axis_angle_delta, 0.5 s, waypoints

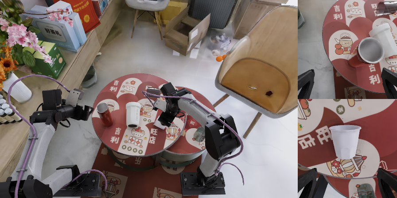R 299 -143 118, 8 13 -99, 84 -54 0, 80. L 302 272 232, 61 -32 -72, -36 -93 11, 89. Camera -129 -27 975, 54 -2 -84, -1 -100 2

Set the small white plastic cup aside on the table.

right position: 2.2 3.3 -7.7; rotation: -0.87 0.49 0.01 19.5; gripper: 7.9
left position: 0.0 0.0 0.0; gripper: 8.9
